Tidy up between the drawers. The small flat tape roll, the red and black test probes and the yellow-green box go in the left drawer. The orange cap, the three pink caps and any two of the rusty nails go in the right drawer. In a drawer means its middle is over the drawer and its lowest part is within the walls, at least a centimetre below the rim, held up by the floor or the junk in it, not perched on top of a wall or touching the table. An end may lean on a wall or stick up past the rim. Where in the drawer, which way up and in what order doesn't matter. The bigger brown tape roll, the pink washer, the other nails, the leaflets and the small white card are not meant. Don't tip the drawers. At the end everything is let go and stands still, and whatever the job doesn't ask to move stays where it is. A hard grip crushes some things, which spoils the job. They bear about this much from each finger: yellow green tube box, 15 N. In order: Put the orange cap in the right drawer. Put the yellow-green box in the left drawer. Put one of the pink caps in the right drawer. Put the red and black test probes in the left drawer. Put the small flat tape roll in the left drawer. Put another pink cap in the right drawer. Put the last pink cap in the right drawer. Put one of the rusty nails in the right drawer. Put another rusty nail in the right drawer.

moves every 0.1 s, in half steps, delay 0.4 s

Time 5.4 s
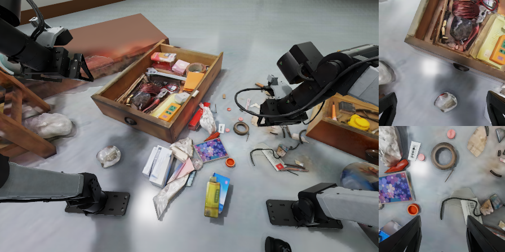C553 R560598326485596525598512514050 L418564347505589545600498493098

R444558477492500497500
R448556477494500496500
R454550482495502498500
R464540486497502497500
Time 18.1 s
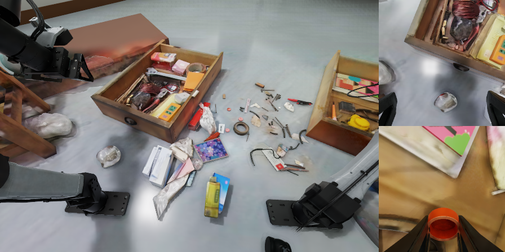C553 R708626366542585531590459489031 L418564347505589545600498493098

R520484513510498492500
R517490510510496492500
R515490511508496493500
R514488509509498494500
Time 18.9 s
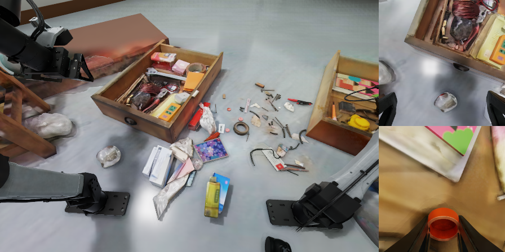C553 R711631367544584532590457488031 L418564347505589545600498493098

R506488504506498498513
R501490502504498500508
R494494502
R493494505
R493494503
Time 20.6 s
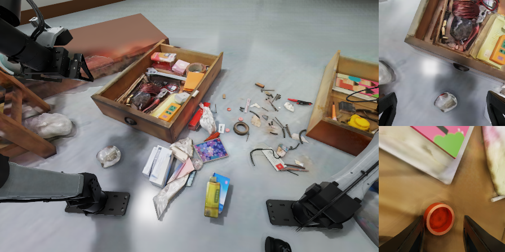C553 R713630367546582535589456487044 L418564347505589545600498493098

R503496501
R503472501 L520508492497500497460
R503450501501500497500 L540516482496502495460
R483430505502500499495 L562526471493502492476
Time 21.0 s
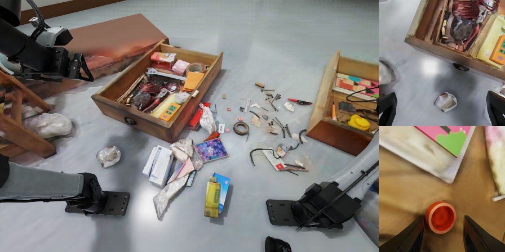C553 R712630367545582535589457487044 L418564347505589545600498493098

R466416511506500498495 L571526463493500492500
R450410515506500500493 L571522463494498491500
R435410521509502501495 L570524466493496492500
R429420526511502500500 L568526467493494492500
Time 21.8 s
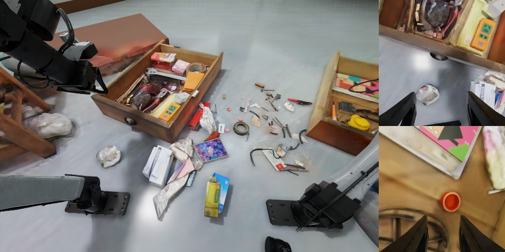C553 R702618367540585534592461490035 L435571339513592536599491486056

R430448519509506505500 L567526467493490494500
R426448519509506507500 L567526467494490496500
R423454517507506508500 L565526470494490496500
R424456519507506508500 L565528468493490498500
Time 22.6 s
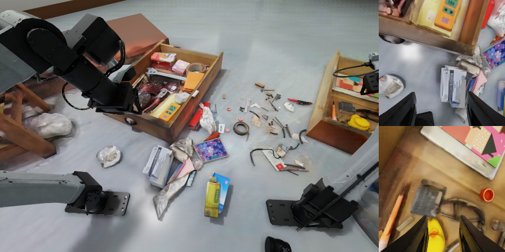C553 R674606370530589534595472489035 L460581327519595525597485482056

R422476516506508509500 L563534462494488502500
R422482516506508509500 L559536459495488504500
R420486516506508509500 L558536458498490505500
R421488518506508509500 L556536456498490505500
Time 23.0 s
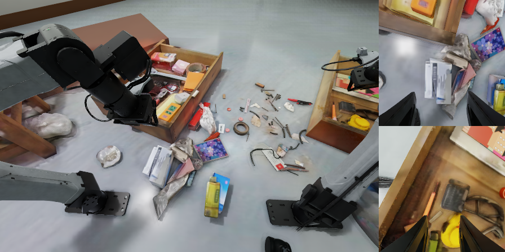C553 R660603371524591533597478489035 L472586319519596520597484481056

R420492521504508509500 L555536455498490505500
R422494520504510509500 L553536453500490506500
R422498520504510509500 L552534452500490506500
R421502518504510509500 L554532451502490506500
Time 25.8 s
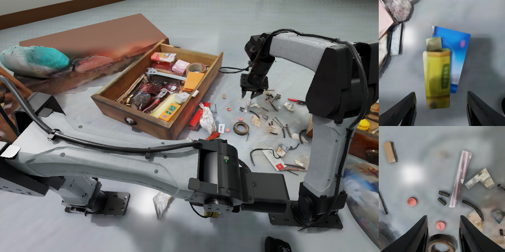C553 R561618379497599513598506482035 L517611278509598519598494483056

R462526517497506499500
R467524515
R474522517
R479520517
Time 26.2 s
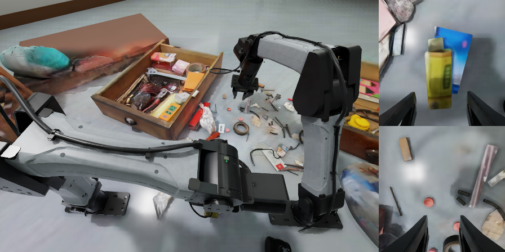C553 R553620380496599510598506479035 L517611278509598519598495484056

R479520517499504498500
R479522517
R479522517
R484522515
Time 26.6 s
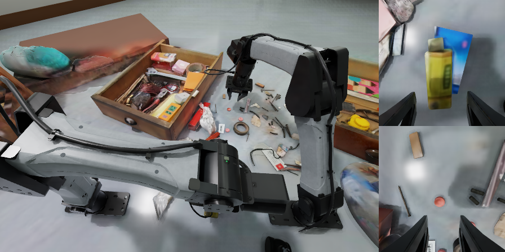C553 R548621380496600509597506478035 L517611278509598519598495484056

R489520515
R493518516
R493518516
R496516512
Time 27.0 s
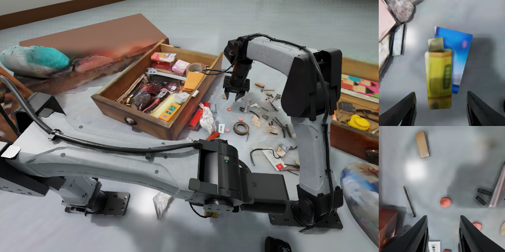C553 R546621381496600508597506477035 L517611278509598519598495484056

R497510510
R499502509
R502498510
R502498506
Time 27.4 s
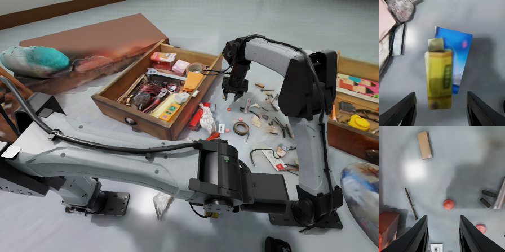C553 R545623381496600507597506477035 L517611278509598519598495484056

R501498504
hold
hold
hold
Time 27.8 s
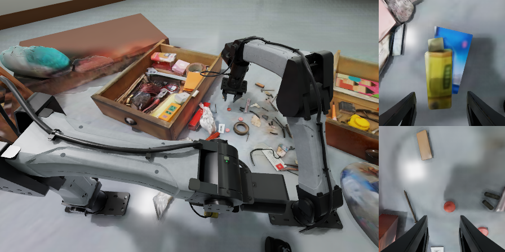C553 R545624382497600507597505476035 L517611278509598519598495484056

hold
R502524488493500498500 L501520502501500502500
R504550477488500496500 L500540504500498504500
R505562474485500495500 L497550503500498506500
R505568474483500494500 L491556504499498509500
R502554484487500494500 L493544503500500506500
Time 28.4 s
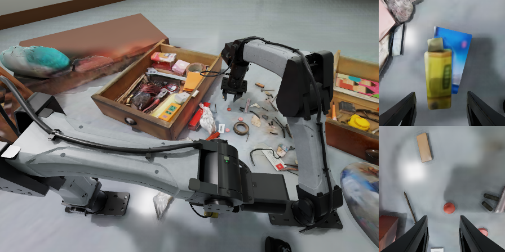C553 R545624382497600508597505476035 L517611278509598519598494484056

R503542486490500495500 L494534502500498504500
R504532488490500497500 L496526501
R504528488492500497500 L494522502
R503528486490500497500 L490520502500500504500
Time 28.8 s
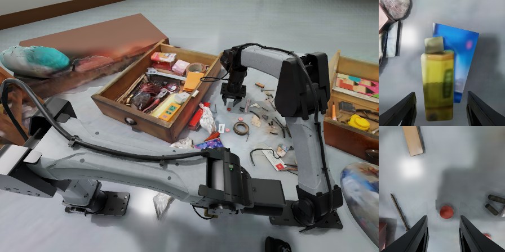C553 R545631380499600503597502476035 L517617278506598519599497484056

R503526486492500497500 L490520502
R504522488493500498500 L490516502
R504518488493500498500 L488514503
R504516488493500498500 L488512503
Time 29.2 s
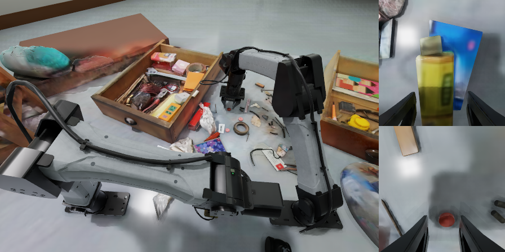C553 R545634380500600501597501476035 L518620278506598520599497484056

R504516488493500498500 L488510503
R504516488493500498500 L488510503500500504489
R504516488493500498500 L487510501500500506489
R504514488493500498500 L489508500500500504494
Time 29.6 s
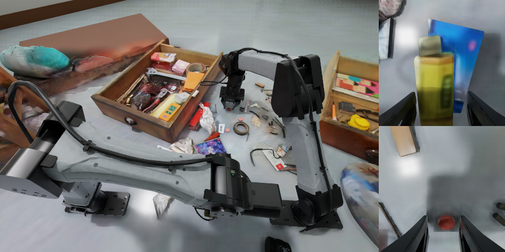C553 R545635380500600501597500476035 L518621278506598520599497484056

R504510488 L494504500
R503508490 L494502500
R503506490
R503506490 L497500499499500503492
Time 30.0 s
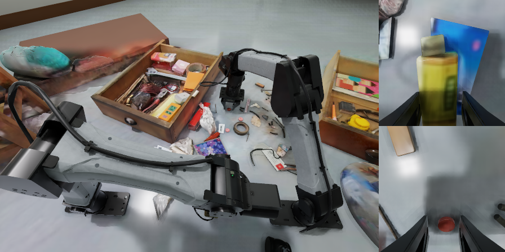C553 R545636380500600500597500476035 L518622278505598520599498484045

R503506490 L498500501499498503492
R503506490
R503506490
R503506490
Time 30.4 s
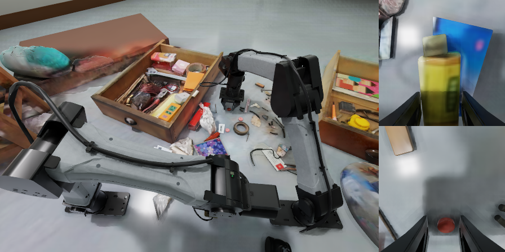C553 R545636380500600500597500476035 L517623278504598520599499484043

R503506490
R503506490
R503506490
R503506490496500500465 L502484499501500497500
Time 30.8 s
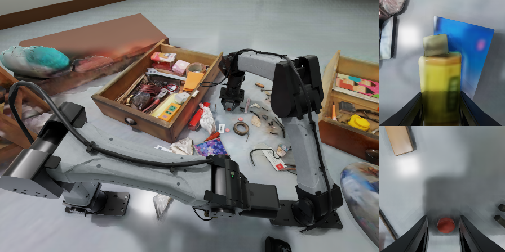C553 R545636380500600500597500476035 L517623278504598519599499484039

R503506490496500500465 L502470499500500496500
R502506495497500499485 L504472499500500494500
R502506495497500499485 L506464500501500491500
R503504497497500499485 L508460499500500489500
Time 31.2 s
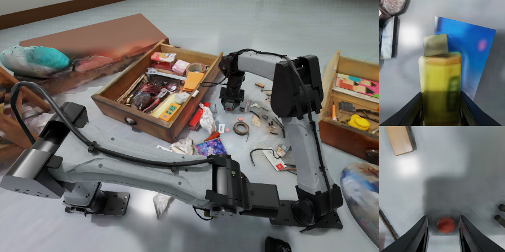C553 R545636379500600499597500476025 L517623278503598519599500484039

R501504497 L511452500499500487500
R501504497 L513450499500500485500
R501502497 L510450498500502485500
R501502497 L508448499500502485500
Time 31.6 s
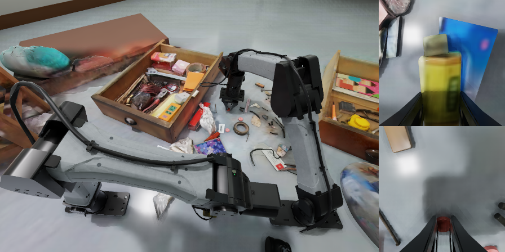C553 R545636379500600499597500476016 L516622278501598519599502484039

L511446500500502485500
L513448499500502485500
L511454500501502487500
L508462499501502487500
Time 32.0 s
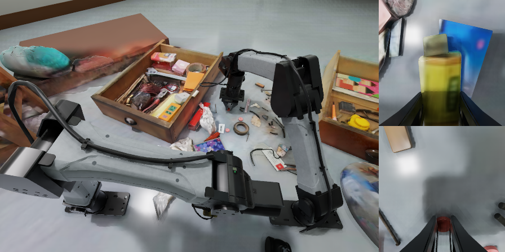C553 R545636379500600499597500476016 L516619278501598519599502484039

L508464499501502487500
L508466499501502487500
L509466501501502487500
L509468501501502487500
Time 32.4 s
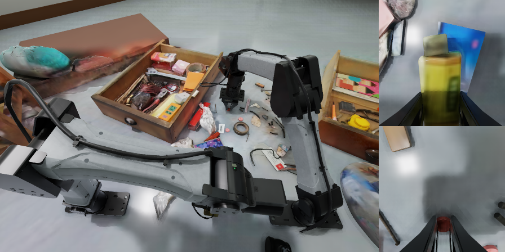C553 R545636379500600498597499476016 L516617278502598519599501484039

L509472501500500489500
L507484502502500493500
L507496502
L504500500
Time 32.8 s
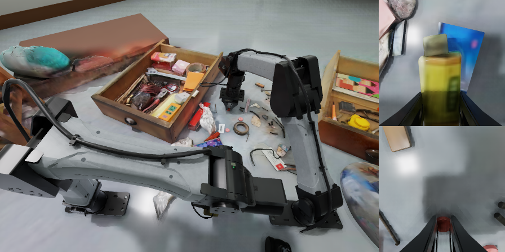C553 R545636379500600498597499476016 L516615278504598519599499484039

L505502502
L505502502
L503502501
hold
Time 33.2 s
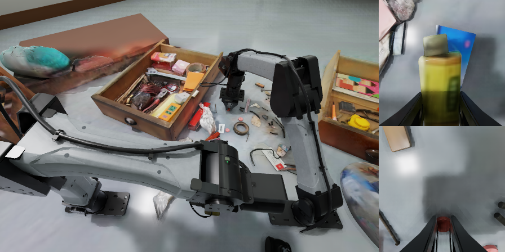C553 R545636379500600498597499476016 L517612278507598519599496484039

hold
hold
hold
hold
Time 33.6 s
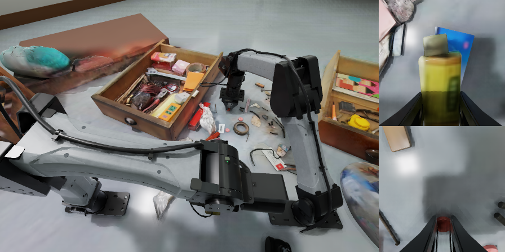C553 R545636379500600498597499476016 L517612278508598519599495484039

hold
R500478500503500501490 L494488517
R500456500 L488474535497500499500
R509428501507496502490 L480466557497502499500
R514402509514494503490 L469462575497506499500
R517376526524490508490 L463460575498510501500
R534366536532488511490 L457470571497514503500
R555360541539486511490 L454480568498516507500
R569364539541486512490 L454486568497516508500
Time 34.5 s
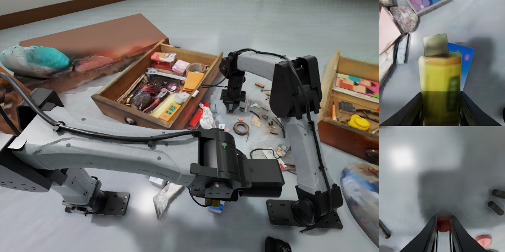C553 R547636374503600491597495477016 L517610285509598520599494486039

R577382532540484508490 L456484567496518506500
R577400532539482506490 L457482566498518505500
R574410535541480505490 L458482564497518503500
R577410543543480505490 L461482565497518503500
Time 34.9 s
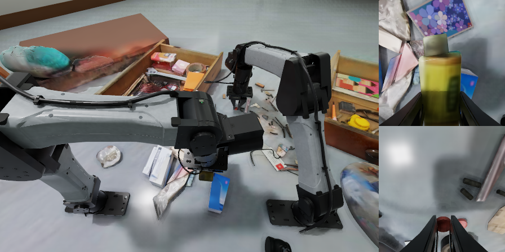C553 R554628374502600491598496481016 L512604299510597521599493485039

R579406546546480503490 L464482566497518503500
R579404548548480501490 L466480565499518503500
R580404544547478499490 L471476567500518500500
R582406543546478497490 L475474568499518498500
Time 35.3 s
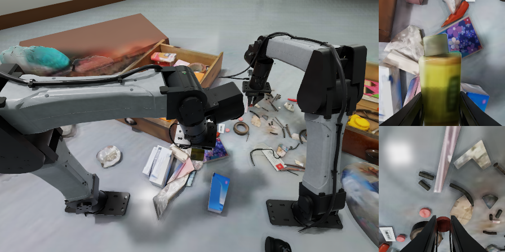C553 R568622371501600492599498486016 L507601313509597522598495483039

R583408542545478495490 L476474570499518498500
R586408543545480493490 L476480570499518498500
R588406543546480491490 L479490571500518500500
R587404541545480489490 L479498571499518503500
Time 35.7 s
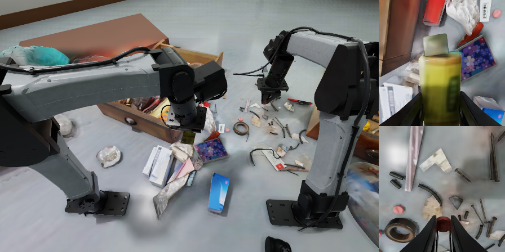C553 R581618371500600497600500492016 L500599326507597522598498480039

R588402538544478487490 L481504572499518503500
R592402537544478485490 L482504574499518503500
R593400539545480484490 L482504574498518501500
R596396542547480482490 L483504576500518500500
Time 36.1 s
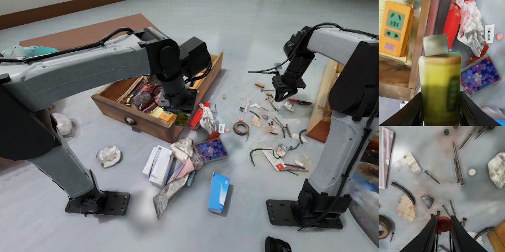C553 R595615371500600502600500498016 L495595340509596525597497477039

R597390545548480479490 L483508576500518500500
R598388547547478477490 L484510575500516500500
R599390545546478475490 L486510579502516499500
R602396541542480475490 L487512581502516499500
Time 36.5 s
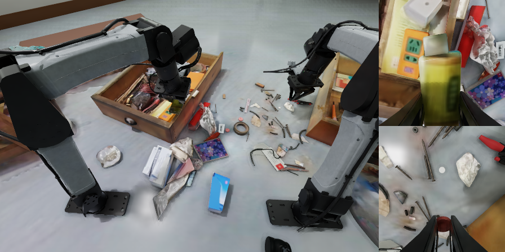C553 R608614369501600504600499505016 L490594353508596526597499474039

R601404538539480474490 L487514581504516499500
R603410539537480473490 L487516581504516499500
R604426534532480472490 L487518582503516497500
R605434532528482472490 L488518584503516497500
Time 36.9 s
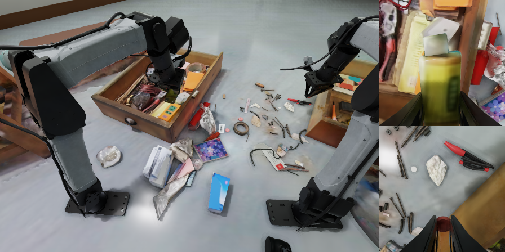C553 R622609370504599511599495512016 L485594366507596528596501471039

R606440529528482472490 L489520586505516496500
R609438530527482470490 L487524582504516499500
R609438530527482470490 L489526580504516499500
R610444534528482467490 L488536578503516497500
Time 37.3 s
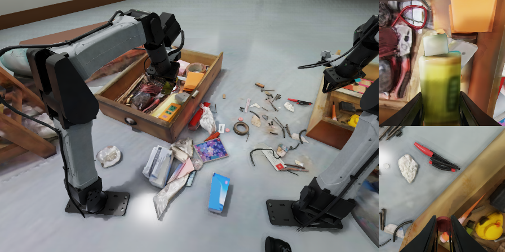C553 R636605370509598517598488518016 L480596380507595530595503469039

R609450532528482467490 L486544574501516497500
R609452532527482466490 L487550572499516498500
R613452537527482466490 L497568553496516500500
R616452538528482463490 L506586526487516501500
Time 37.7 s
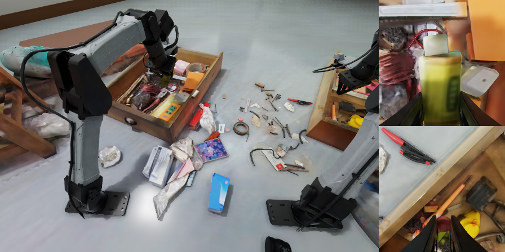C553 R650606369512598518596484524016 L476598394507594534594505466039

R616454538528484463490 L510598505483516500500
R615456534526484462490 L514604503482514498500
R616456538526484462490 L513606501484512498500
R616456538525484460490 L516606502484510498500
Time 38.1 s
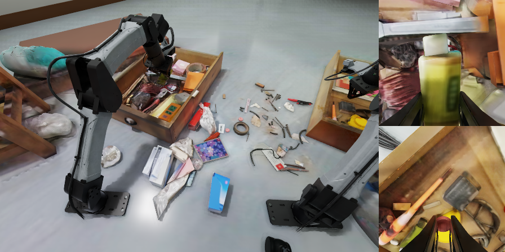C553 R663611367516597519593479530016 L471605405507594534593506463039

R617456535525484460490 L516578502488508496500
R618458533522484459490 L517550504493508494500
R618456533522484459490 L514524503497506493500
R606462534523486461490 L515510505501506491500
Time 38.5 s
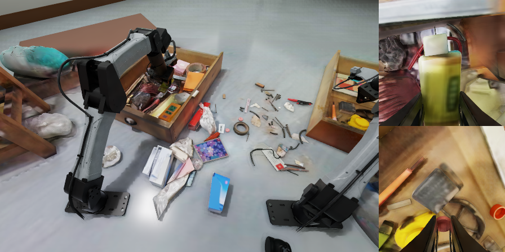C553 R676617367520596521590474535016 L471618405506597525591506459039

R589464534522486463490 L512510504500506494500
R574460535521488466490 L512510502500504494500
R566458536520488469490 L509510501498504494500
R559458535519490471490 L506510500
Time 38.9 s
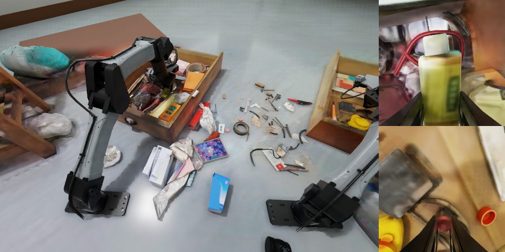C553 R689625366524594523586468540016 L471625405505598522590505457039

R556454534519492471490 L504508499
R551454531518496476490 L500508500
R547460527517498478490 L498508501498500501513
R540466525516498481490 L498508501498500501513
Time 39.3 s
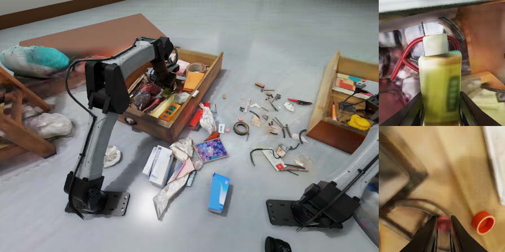C553 R695630367528593525582464545016 L473625405508597522590503456039

R537474522516500481490 L498506501501500502508
R534480521515500483490
R530486516513500484490 L500496500
R524484512510500487490 L499494498
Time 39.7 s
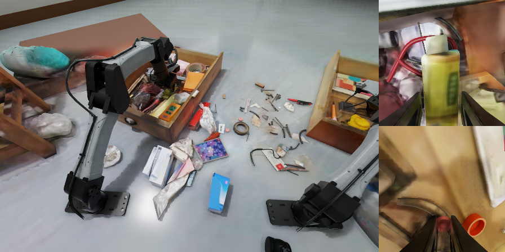C553 R697630368530591527579460546016 L473626405509597521589501455047

R521486509509500490490 L499494498
R517484506508500493490 L499490498
R515484505506500493490 L500490500
R515486505506500493519 L500490500
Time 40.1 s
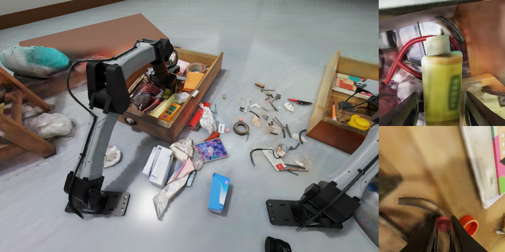C553 R699630370534589530577455545016 L473627405509597521589501455051

R515486505506500493519 L500488500
R514486503506500493516 L500488500
R504494499 L500488500
R504494499 L500488500
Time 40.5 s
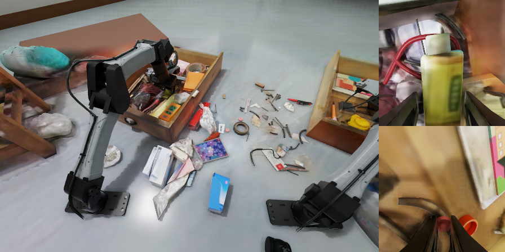C553 R700630370535588531577454544017 L473628405509597521589502455051

R504494499 L498488501
R504494499 L500490500
R504494499 L500490500
R504494499 L500492500
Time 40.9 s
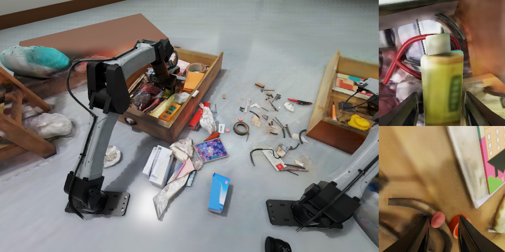C553 R701629371538587533576451543033 L473628405509597521589502455051

R504494499 L497496499
R504494499
R504494499
R504494499
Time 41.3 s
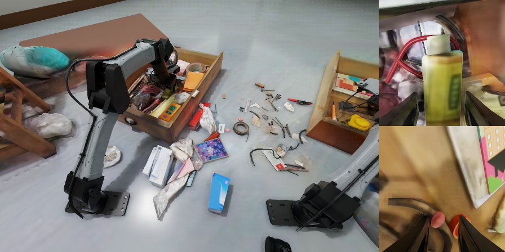C553 R701629371538587533576451543033 L473626405509597521589502455051

R504494499
R504494499
R504494499
R504494499
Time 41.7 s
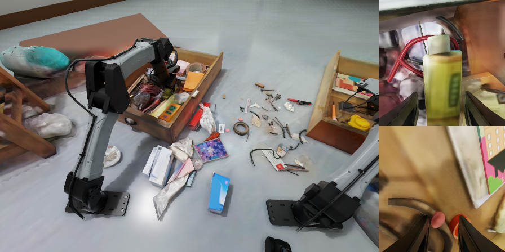C553 R701629371538587533576451543033 L473626405509597521589502455051

R504494499
R504494499
R502470499 L501478502502500499500
R498446501 L501454502506500498500
R469416508500492500500 L494410496509500496500
R443388520500482496500 L486374491513498495500
R421366535501474491509 L460368470512500497500
R436364538506478489509 L464406473507500497500
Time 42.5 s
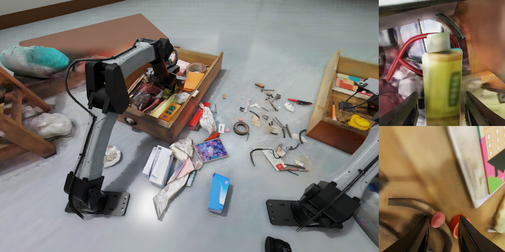C553 R701628371537587532576452544033 L473626405509597521589502455051

R462368539513484484505 L470458479
R459356538514482481500 L461478472495500504500
R478364530518488480500 L473508474489502504500
R464352534518484480500 L459496460490502506500
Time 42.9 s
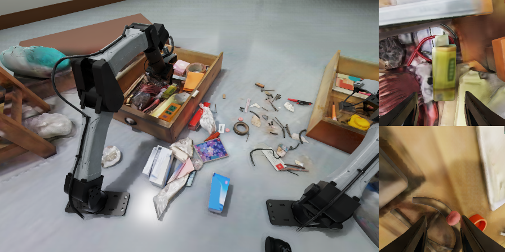C553 R692628369528592526577462552040 L470609402511596527590502456051

R473358536522486479500 L472486477
R458360540519482482500 L459478467
R447366540517480483500 L454474465501500502500
R433368542516478485500 L442474456499500503500
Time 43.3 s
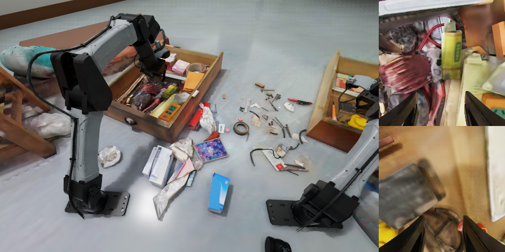C553 R685624371524594524573466559042 L465603398509596526590503456051

R451370539519482484500 L459480478
R446366538519482484500 L458480476501502502500
R443370535518482484500 L458486469
R431378538516478487500 L446484455495504504500
